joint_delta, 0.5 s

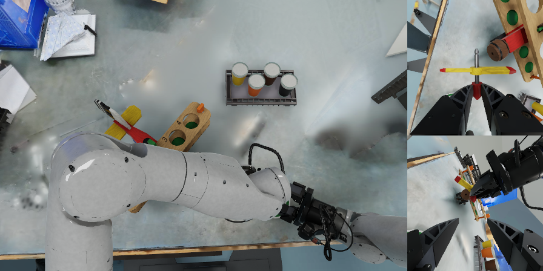R joints 53 -25 -124 -121 -25 -19 -57, 273 -186 144, 49 85 -19, 42 -4 91, 59. L joints 144 97 -152 -107 18 -49 -46, 287 -70 145, 22 14 -97, 91 32 25, 20. Camera 120 6 1026, 34 -2 -94, -5 -100 0

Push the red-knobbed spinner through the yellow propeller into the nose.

R500500500500500500500501 L505489508479600513552480
